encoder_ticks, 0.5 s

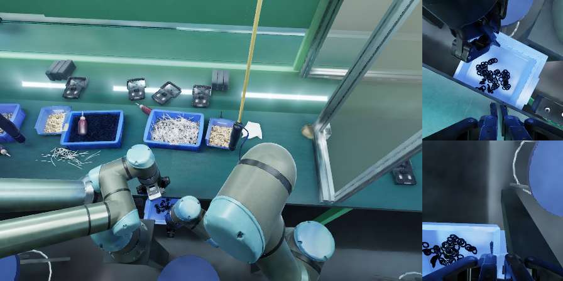R joints 150 -60 139 -188 -82 -29, 83 181 -57, 3 34 -94, -100 0 -3, 7. L joints 29 -130 162 -122 -91 -86, 187 232 26, -3 0 -100, -43 90 1, 6. Camera -140 8 1002, 51 1 -86, 5 -100 1
3752,1360,3632,-89,1114,1723,7,2376,566,3892,661,1010,1073,6

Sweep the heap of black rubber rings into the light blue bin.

3752,1360,3632,-89,1114,1723,0,2403,553,3866,695,1021,1102,7
